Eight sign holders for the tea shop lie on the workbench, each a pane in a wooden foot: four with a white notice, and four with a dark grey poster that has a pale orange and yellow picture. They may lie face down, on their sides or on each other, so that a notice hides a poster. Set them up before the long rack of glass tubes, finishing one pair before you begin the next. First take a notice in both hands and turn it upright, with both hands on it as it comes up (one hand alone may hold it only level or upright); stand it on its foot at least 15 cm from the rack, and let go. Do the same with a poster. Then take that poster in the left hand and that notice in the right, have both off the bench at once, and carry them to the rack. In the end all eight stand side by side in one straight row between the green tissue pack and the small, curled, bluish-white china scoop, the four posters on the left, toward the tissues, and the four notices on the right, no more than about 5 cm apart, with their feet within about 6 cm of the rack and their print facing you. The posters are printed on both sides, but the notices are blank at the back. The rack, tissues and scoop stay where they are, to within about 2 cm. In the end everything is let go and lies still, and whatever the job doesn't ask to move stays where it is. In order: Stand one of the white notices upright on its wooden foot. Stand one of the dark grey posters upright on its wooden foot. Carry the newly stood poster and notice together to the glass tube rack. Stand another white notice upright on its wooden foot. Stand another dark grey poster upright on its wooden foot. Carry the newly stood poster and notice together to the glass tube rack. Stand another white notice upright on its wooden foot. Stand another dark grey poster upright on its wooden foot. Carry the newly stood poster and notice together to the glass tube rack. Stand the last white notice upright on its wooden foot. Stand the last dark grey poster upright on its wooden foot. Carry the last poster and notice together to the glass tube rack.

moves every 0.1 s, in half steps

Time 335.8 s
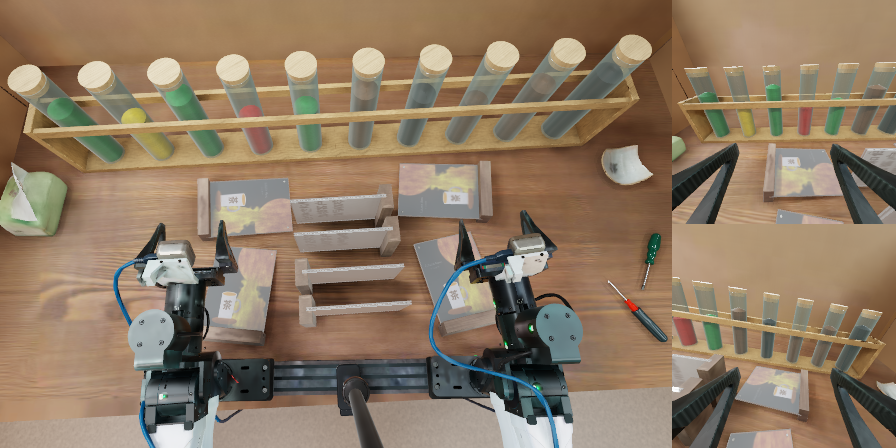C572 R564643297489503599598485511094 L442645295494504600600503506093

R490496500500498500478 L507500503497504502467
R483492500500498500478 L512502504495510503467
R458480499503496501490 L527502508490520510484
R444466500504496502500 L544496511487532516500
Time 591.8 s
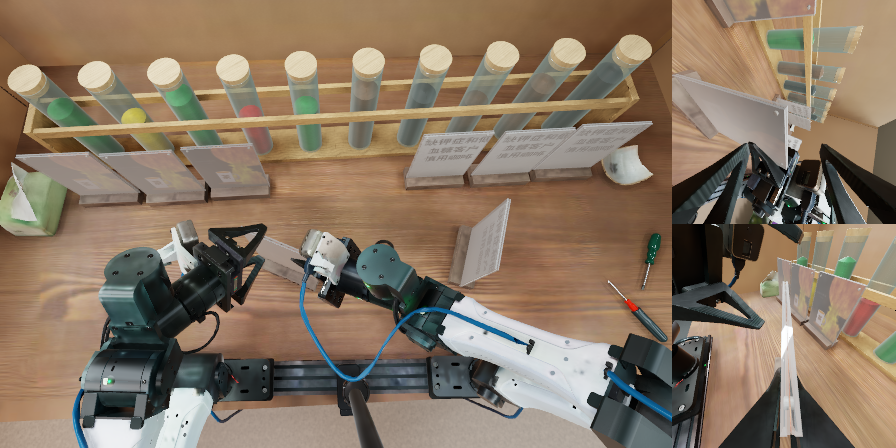C572 R484656283415538537540502591006 L472639285558547567522412543072

R514552527501528494495 L500478500493500515500
R510538525502522496495 L501478502490500517500
R509538520501518494495 L499478503490500517500
R510528518501514494495 L498480504490500517500
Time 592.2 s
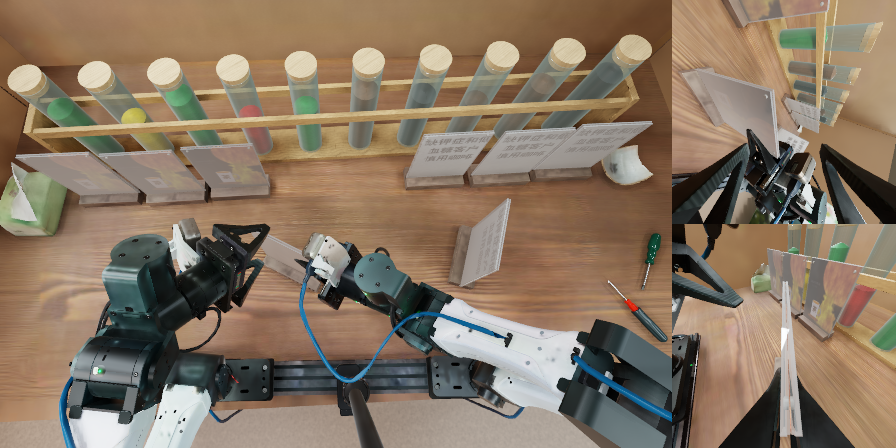C572 R484661284418538541546502589006 L473639284554558561527419552072

R507516517502512496495 L498480504490500517500
R507512517502510496495 L499480506490500517500
R507512517502510496495 L499480506490500517500
R507512517502510496535 L499480506490500517500
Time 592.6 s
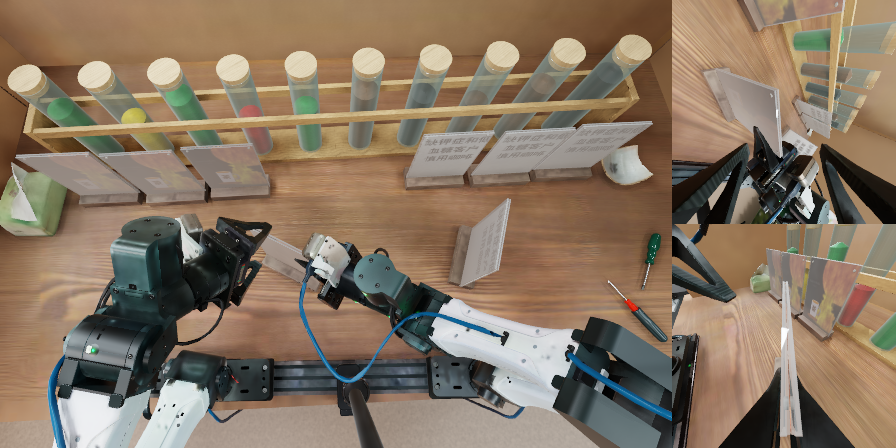C572 R484661284417538542546502589012 L472639284549568554534428560072

R507512517502510496535 L499480506487500516500
R507514514501510494522 L499480506487498516500
R507516510500508493500 L500480507489498515500
R506510505499504496532 L500482507489498515500
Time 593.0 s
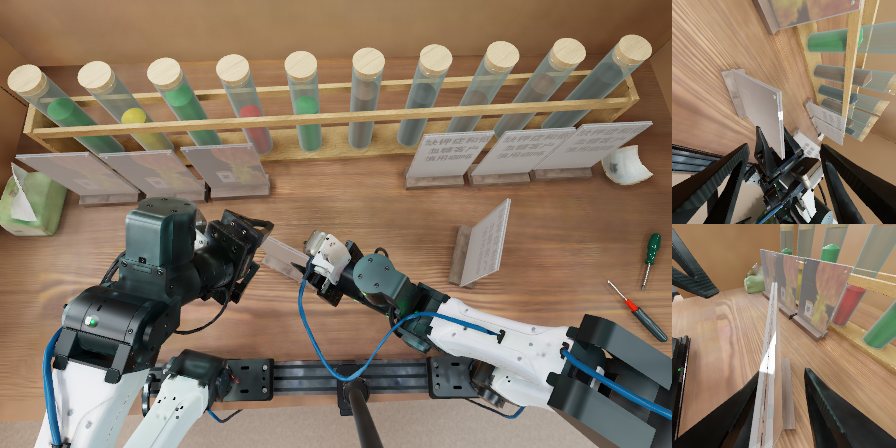C572 R485662286420538546550500587048 L472639285542578546540439568072

R504506499498502497532 L500482507487496513500
R520498486498500497516 L500482507487496513500
R534486479 L501482509487498513500
R555466470501502502500 L503482508489498512500
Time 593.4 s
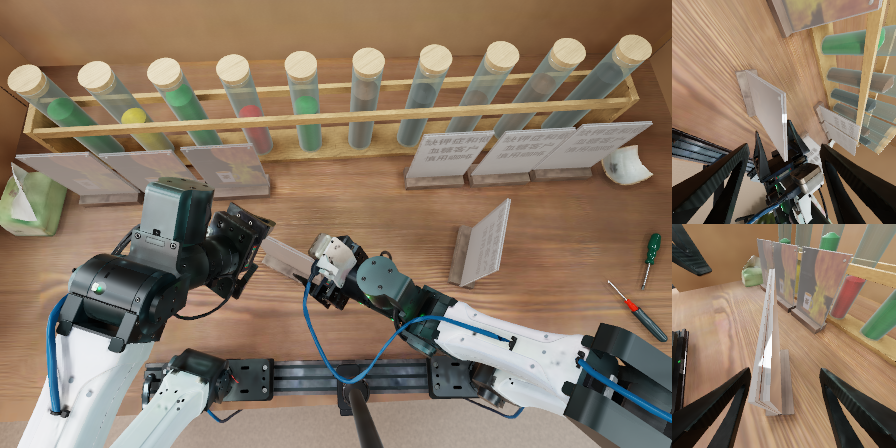C572 R489663284422542546551500586071 L472640285535586537544450575072

R565454468501504504500 L503482508489498512500
R561460473501506504500 L502484506492498510500
R563458489495518503500 L504480509492498510500
R572464502489532498500 L504482509489498512500
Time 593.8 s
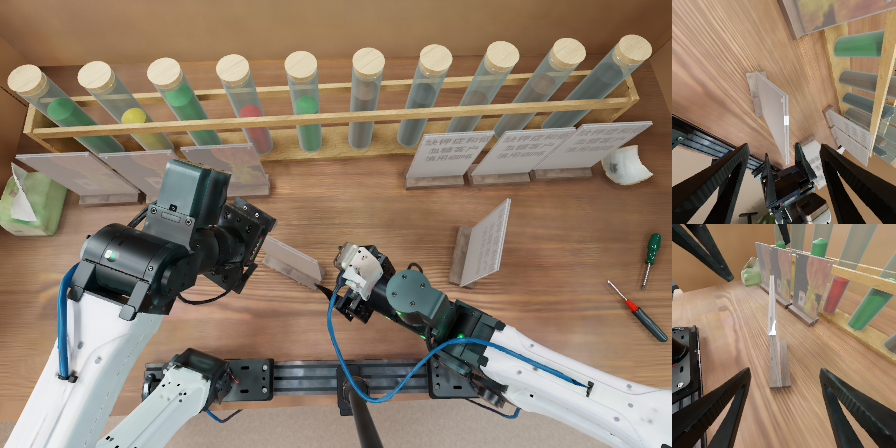C572 R500659279425546548555501584071 L473640286529591528546461579072

R578456512486542500500 L505484511487498513500
R576438523488548503500 L505486511487498513500
R571420529490550507500 L506486513487498513500
R571418529491552508500 L507486514487498513500
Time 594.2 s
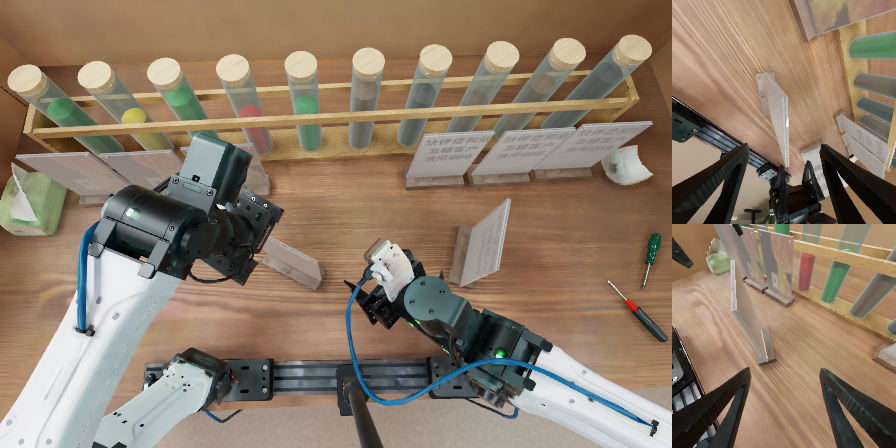C572 R513655279441557557572504570072 L473640287521596518548473583072

R574422527490552507500 L506486515487500513500
R579428526490554507500 L507486517487500513500
R579432526490554507500 L509488516486500515500
R580436525490554507500 L509488516486498515500
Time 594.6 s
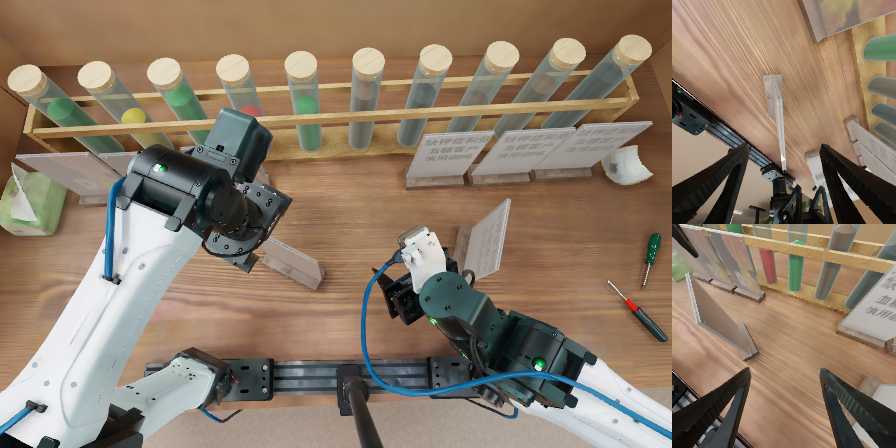C572 R526649281460565565587505549072 L474640289513599507550487586072

R581440522489554505500 L507490514486498515500
R581444519489552505500 L507490514489498515500
R579450516489552505500 L507490514490500514500
R580458513488550503500 L506492513491500511500
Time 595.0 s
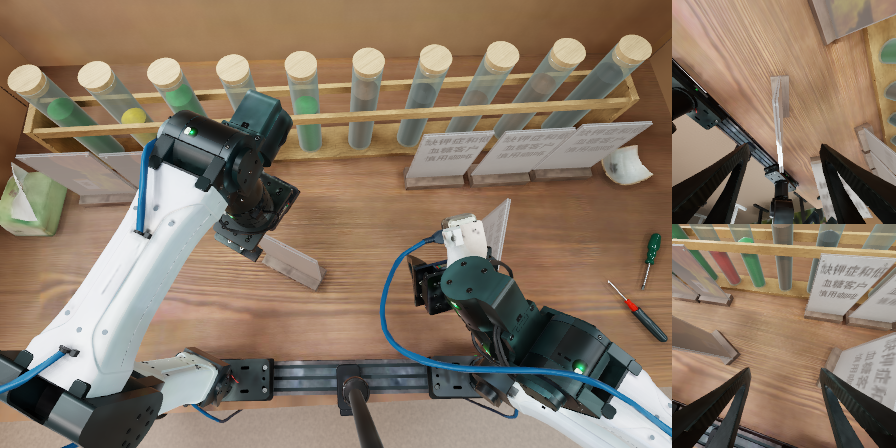C572 R540643282480572566597506523072 L475641291505600498550499587072

R580468511487550502500 L506498508496500508500
R579474509486548500500 L506504505
R575478507487546499500 L504502502
R567482505488540501500
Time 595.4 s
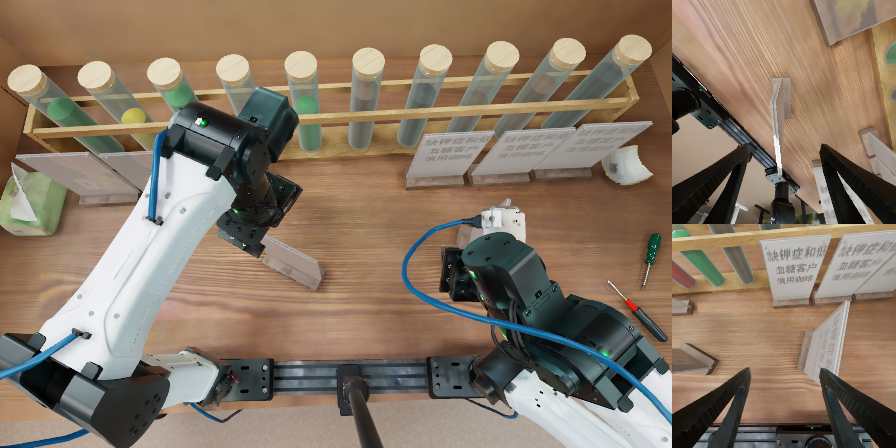C572 R554642283500580560600502497072 L475641292503600496550502587072

R551482504494530502500
R541484503494524502500
R534486501494520502500
R530488501494518502500
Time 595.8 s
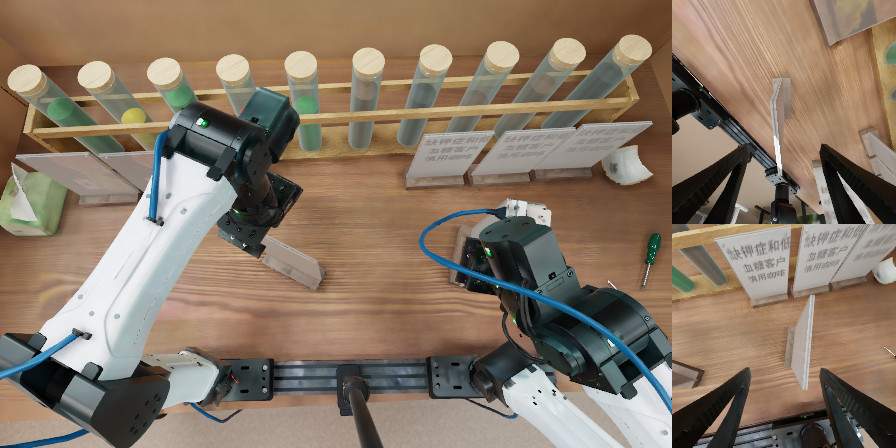C572 R561642283511583555598499482072 L475641292502600496550502586072

R524488500497516502500
R520488501498512504500
R513486501501508504500
R508490504501506504500
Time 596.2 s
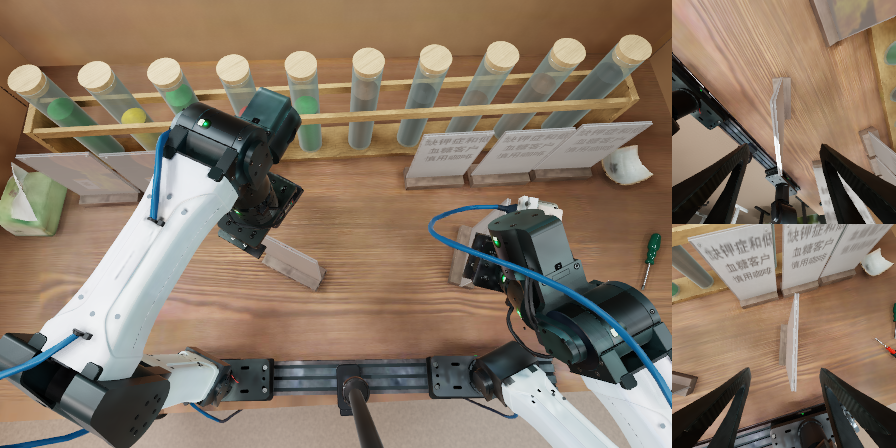C572 R565642283515584552597498475072 L475641292502600496550502586072

R506494505
R507498507499504503500
R506500508
R502500506
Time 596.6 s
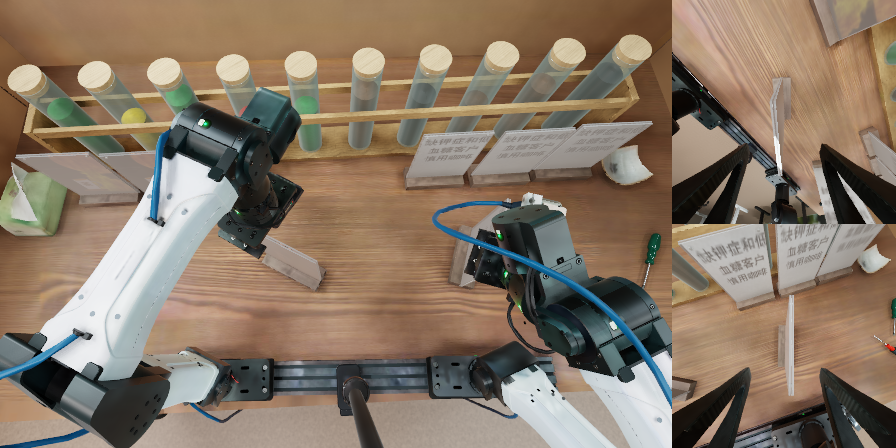C572 R566642284516585551596498472072 L475641292502600496550502586072

hold
hold
hold
R502502503 L502504499
